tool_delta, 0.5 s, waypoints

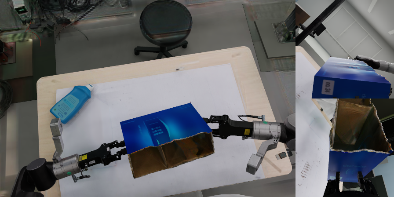R 189 817 220, -96 23 15, -14 -89 44, 39. L -80 819 149, 95 -4 31, 18 -75 -64, 39. Camera 1057, 0 93 36, 100 0 0

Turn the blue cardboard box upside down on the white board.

R542517497482513465501 L512537496497483541501
